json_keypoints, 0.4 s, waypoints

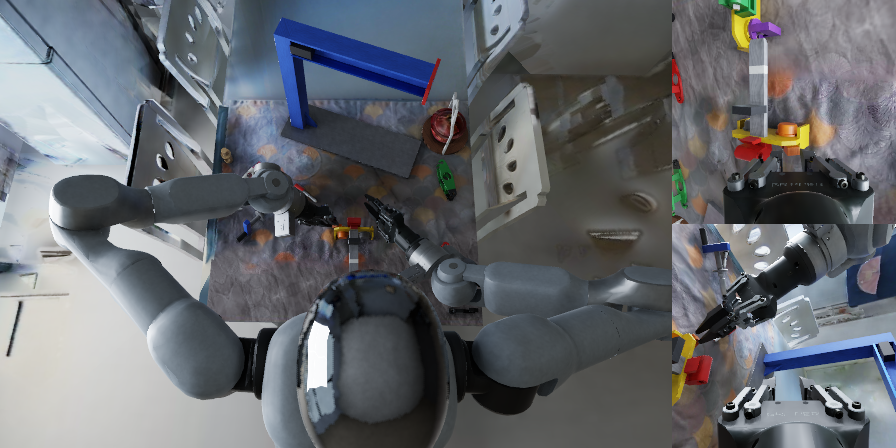R 388 -34 189, 74 61 -27, 34 0 94, 28. L 369 52 60, 2 -48 -88, -2 88 -48, 21. Camera -8 28 1217, 31 1 -95, 2 -100 -1
{"right": {"points": [298.8, -107.9, 221.6, 379.6, -34.1, 166.7, 396.1, -34.3, 212.0]}, "left": {"points": [366.5, 109.4, 165.4, 368.6, 69.6, 50.4, 369.3, 33.6, 70.2]}}

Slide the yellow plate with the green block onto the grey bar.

{"right": {"points": [299.6, -107.9, 221.3, 380.2, -34.1, 165.9, 397.0, -34.2, 212.1]}, "left": {"points": [366.9, 123.4, 191.3, 370.0, 81.3, 77.2, 370.7, 46.8, 96.9]}}
